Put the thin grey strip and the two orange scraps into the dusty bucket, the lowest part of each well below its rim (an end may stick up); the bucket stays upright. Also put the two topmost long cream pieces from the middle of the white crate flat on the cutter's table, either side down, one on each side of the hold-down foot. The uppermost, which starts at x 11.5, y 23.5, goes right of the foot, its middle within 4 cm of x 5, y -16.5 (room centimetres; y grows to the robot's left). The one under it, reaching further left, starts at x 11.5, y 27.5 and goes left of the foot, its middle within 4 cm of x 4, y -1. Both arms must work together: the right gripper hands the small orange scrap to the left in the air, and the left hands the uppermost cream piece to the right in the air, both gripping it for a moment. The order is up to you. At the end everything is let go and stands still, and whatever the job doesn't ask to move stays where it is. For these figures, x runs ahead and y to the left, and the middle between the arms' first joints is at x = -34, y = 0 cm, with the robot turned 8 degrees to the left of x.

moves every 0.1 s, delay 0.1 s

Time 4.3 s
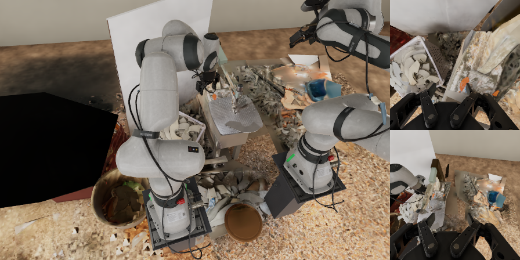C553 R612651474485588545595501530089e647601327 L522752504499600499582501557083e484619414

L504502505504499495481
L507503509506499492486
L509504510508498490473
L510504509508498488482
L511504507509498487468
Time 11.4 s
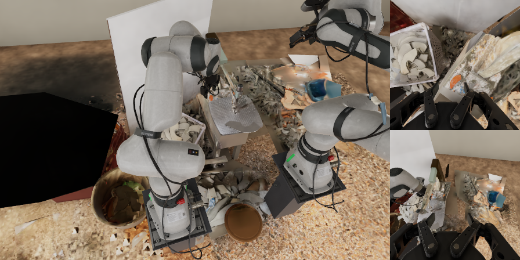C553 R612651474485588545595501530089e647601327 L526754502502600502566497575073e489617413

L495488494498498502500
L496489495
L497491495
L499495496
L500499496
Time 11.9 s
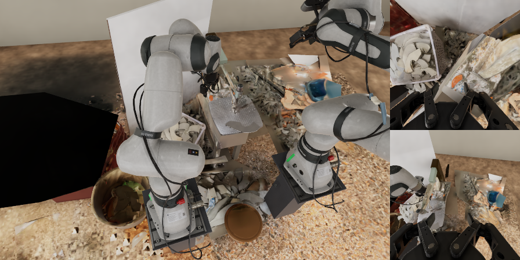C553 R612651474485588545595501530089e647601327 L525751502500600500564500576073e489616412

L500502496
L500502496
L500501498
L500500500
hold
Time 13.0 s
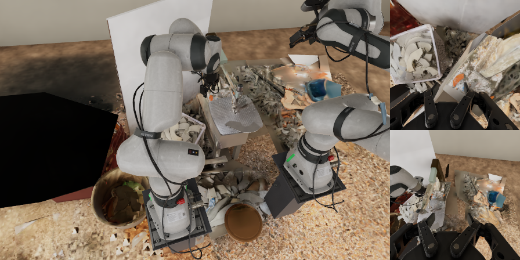C553 R612651474485588545595501530089e647601327 L525751500500600500564500576073e489615411

hold
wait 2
L502505502500503500500
L503509503500506500500
L507520506500512500485
L511530509500518500485
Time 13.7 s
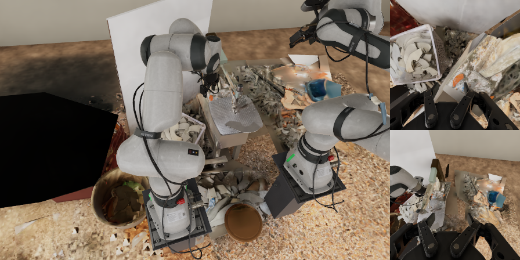C553 R612651474485588545595501530089e647601327 L525752500500600500566500575072e489616412

L511534511500516500487
L509533513500512500500
L507528513501508500500
L504522513501505500500
L503516512501504500500
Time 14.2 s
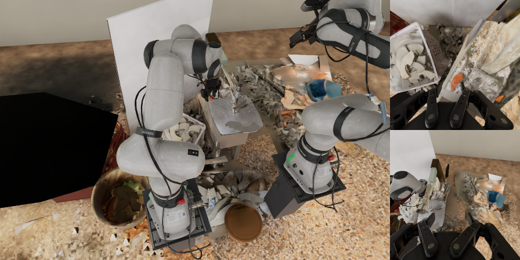C553 R612651474485588545595501530089e647601327 L527761500501600499575500566057e490622414

L502512511501504501500
L501510511501504501500
L501509510501503501500
L501509510501503501500
L501509509501503501500
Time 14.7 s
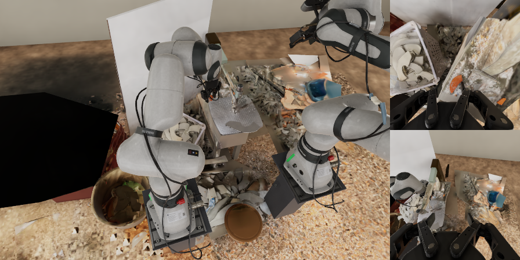C553 R612651474485588545595501530089e647601327 L527763501501600499575500566057e490624416

L501508509501503501500
L501507509501503501500
L501507509501503501500
L501507509501503501500
L501506507501503501494
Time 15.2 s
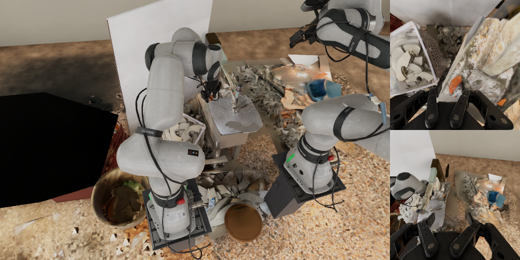C553 R612651474485588545595501530089e647601327 L528764502501600499576500565057e490625416

L500505504500502501494
L500504501499501500489
L499504499499500500493
L499504499499500500488
L502505498499500499494
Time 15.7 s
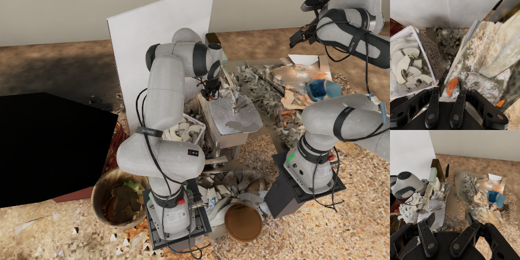C553 R612651474485588545595501530089e647601327 L527763504500600500577500563043e491626416

L502504497499499499489
L503505496499499499494
L503505496499499499463
L503505496499499499468
L503505495499499499469
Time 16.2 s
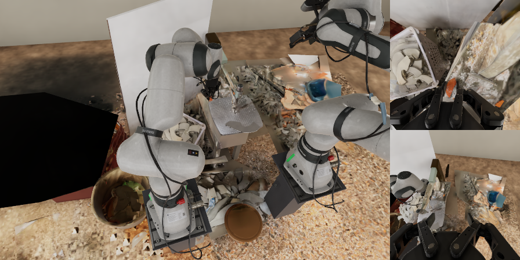C553 R612651474485588545595501530089e647601327 L527763504499600501577500563030e491626416

L503505495499499499471
L503505495499499499471
L503505495499499499471
L503505495
L503505495
L503505495
L503505495
L503505495
L503505495
L503505495
L503505495
L503505495
L502502495
L501498495
L498489493
L494480491
L478464476
L461449461
L446438447
L438433436499498499490
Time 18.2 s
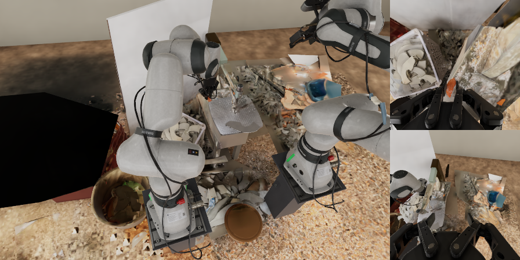C553 R612651474485588545595501530089e647601327 L522759502499600501577500564029e488620414

L435441428499494498490
L435450422499491498490
L435466419498487497490
L434477418498483497490
L433486420499480497490
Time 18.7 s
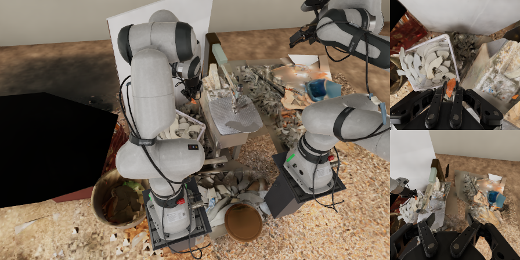C553 R612651474485588545595501530089e647601327 L495745480501600498569501572029e476598399

L432491422499479498490
L431492424499478498490
L432492426500477498490
L434493427500478498490
L436494427500479499490
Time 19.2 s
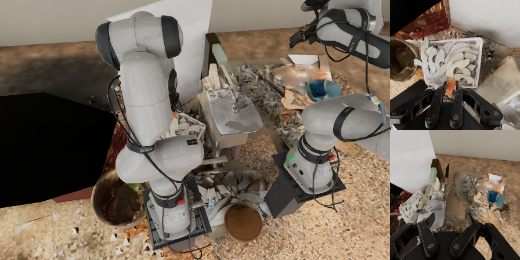C553 R612651474485588545595501530089e647601327 L469748456504600496547501588029e467590389

L439498427500481499490
L443502427500483499490
L447507427501486499490
L450511427501488500490
L454517426501491500490
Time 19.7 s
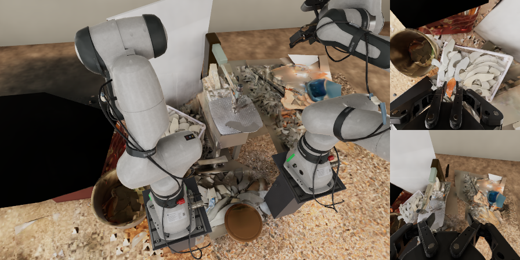C553 R612651474485588545595501530089e647601327 L447753434506600496529502596029e459588383

L457523426501493500490
L461529427501495500490
L462533427501496500490
L463535427500497500490
L463537428
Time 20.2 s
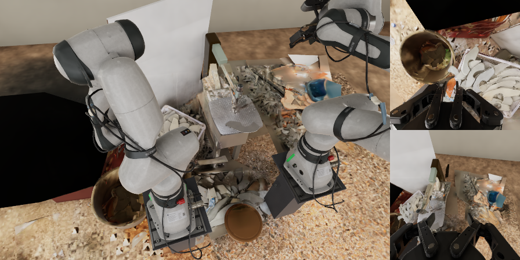C553 R612651474485588545595501530089e647601327 L429764407506600497521502598029e444594381

L462537429501498499490
L462538431
L464543439
L467549447501499500490
L477561464
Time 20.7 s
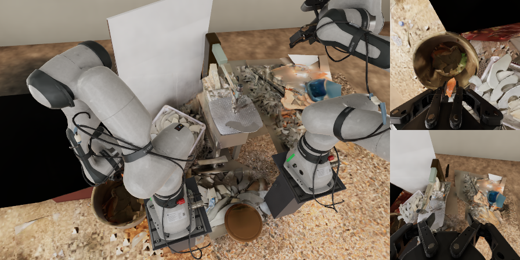C553 R612651474485588545595501530089e647601327 L415779380507600496518502598029e423608376

L485572478
L493583492
L496591499
L497595502
L497596503
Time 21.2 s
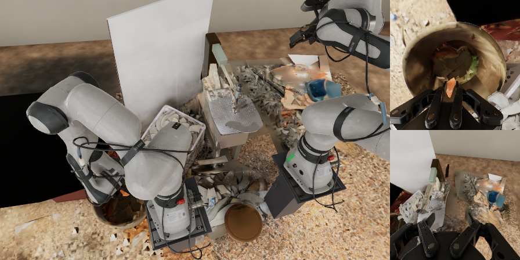C553 R612651474485588545595501530089e647601327 L411806371507600496518503598029e409635375

L496583505
L495570506
L493547507
L492529507502498502490
L492513507501497501490
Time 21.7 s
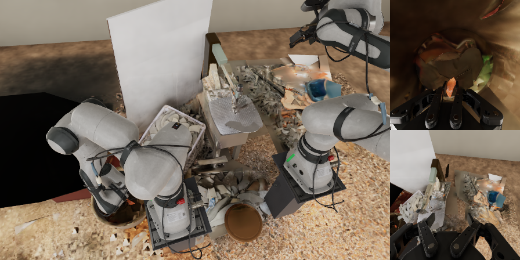C553 R612651474485588545595501530089e647601327 L412835371507600496521503598028e407664376

L493503506501497501490
L494497505501497501514
L496495504501497500510
L497495504501497500521
L498495503501497500514
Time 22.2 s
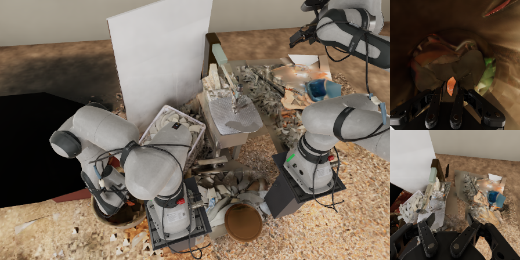C553 R612651474485588545595501530089e647601327 L410837372506600497520502598041e408668376

L498495503500497500508
L499495502
L499495501
L499495501
L500495499
